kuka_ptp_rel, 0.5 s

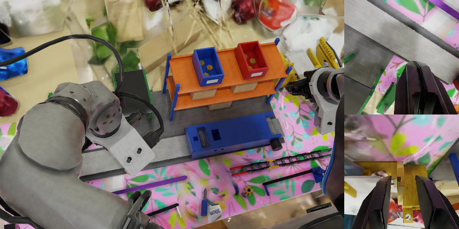R joints -65 -61 93 22 -72 -15 9, 329 -235 38, 50 4 -87, -8 100 0, 26. L joints -94 57 -118 20 5 -31 -36, 280 156 62, -1 -11 -99, -45 89 -9, 0. Camera 20 194 715, 40 -21 -89, -28 -95 10

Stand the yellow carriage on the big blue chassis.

R: PTP_REL {A1 0.03, A2 1.30, A3 0.09, A4 2.04, A5 -0.09, A6 -0.12, A7 -0.75}
R: GRIP(27.0)
